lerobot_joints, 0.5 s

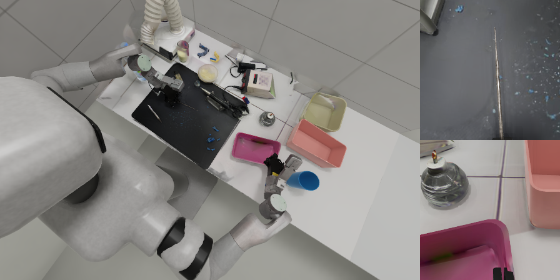R joints -27 19 26 -111 18 35 29, 388 -385 55, 82 17 -55, 14 -99 -9, 2. L joints -36 56 54 -98 -14 33 -58, 383 158 13, 7 -50 -86, -99 -13 0, 3. Camera 136 -208 835, 19 14 -97, 55 -84 -1
{"right_j1.pos": -27.2, "right_j2.pos": 19.4, "right_j3.pos": 25.9, "right_j4.pos": -111.4, "right_j5.pos": 18.4, "right_j6.pos": 34.8, "right_j7.pos": 29.2, "right_grip.pos": 3, "left_j1.pos": -36.3, "left_j2.pos": 55.8, "left_j3.pos": 54.2, "left_j4.pos": -98.5, "left_j5.pos": -13.7, "left_j6.pos": 32.6, "left_j7.pos": -58.1, "left_grip.pos": 4}

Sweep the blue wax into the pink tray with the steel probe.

{"right_j1.pos": -30.2, "right_j2.pos": 18.2, "right_j3.pos": 29.4, "right_j4.pos": -116.8, "right_j5.pos": 19.9, "right_j6.pos": 35.0, "right_j7.pos": 30.2, "right_grip.pos": 0, "left_j1.pos": -38.6, "left_j2.pos": 54.3, "left_j3.pos": 54.1, "left_j4.pos": -100.6, "left_j5.pos": -13.5, "left_j6.pos": 37.1, "left_j7.pos": -59.1, "left_grip.pos": 0}
